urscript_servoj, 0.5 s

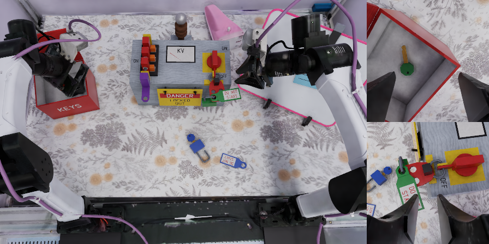R joints 8 96 90 -55 -55 -57, 357 -132 251, 18 85 -50, 98 -18 4, 26. L joints 11 108 97 -63 23 49, 402 346 159, 34 -33 -88, -67 -75 2, 80. Camera 22 27 893, 31 -1 -95, -3 -100 0
servoj([0.1362, 1.6678, 1.5735, -0.9517, -0.9555, -0.9978]) # right
rq_move(179) # right
servoj([0.1950, 1.8777, 1.7001, -1.0925, 0.4038, 0.8564]) # left
rq_move(24) # left

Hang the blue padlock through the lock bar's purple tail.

servoj([0.1335, 1.6642, 1.5686, -0.9439, -0.9528, -0.9898]) # right
rq_move(178) # right
servoj([-0.0202, 1.7677, 1.7082, -1.2088, 0.3089, 0.9523]) # left
